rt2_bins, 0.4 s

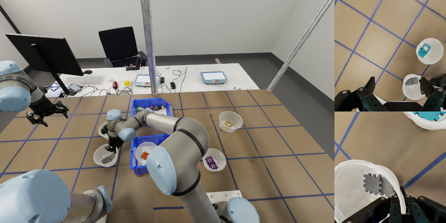R 389 251 57, -21 21 -96, 67 -68 -29, 7. L 425 472 348, 4 2 -100, 52 -85 0, 90. Camera -48 -67 901, 67 -4 -74, -6 -100 0

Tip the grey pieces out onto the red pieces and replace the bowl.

0 128 128 147 128 128 128 236 128 128 128 128 128 128 0
